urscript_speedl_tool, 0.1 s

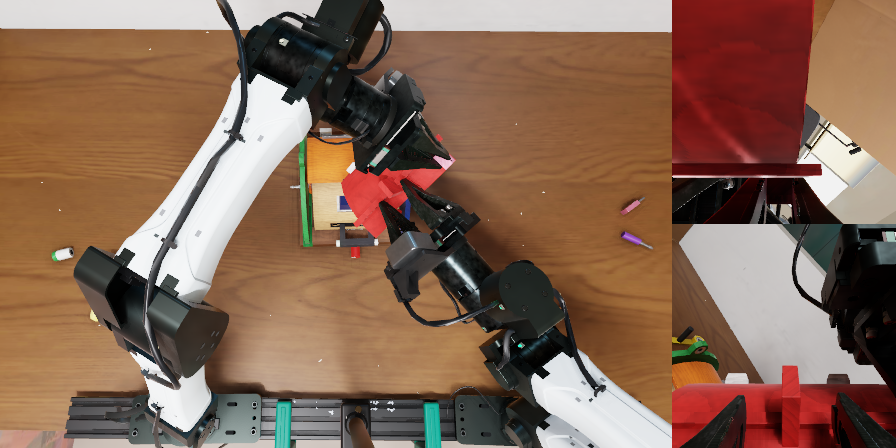R 78 532 215, -63 -6 77, 55 -74 39, 40. L 121 481 249, 83 52 -21, 55 -74 39, 12. Camera 786, 0 95 32, 100 0 0

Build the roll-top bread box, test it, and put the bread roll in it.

speedl(in_tool([0.000, -0.001, 0.022, 0.00, 0.00, 0.00]), a=5) # right
rq_move(145) # right
speedl(in_tool([0.000, 0.000, 0.000, 0.00, 0.00, 0.00]), a=5) # left
rq_move(255) # left
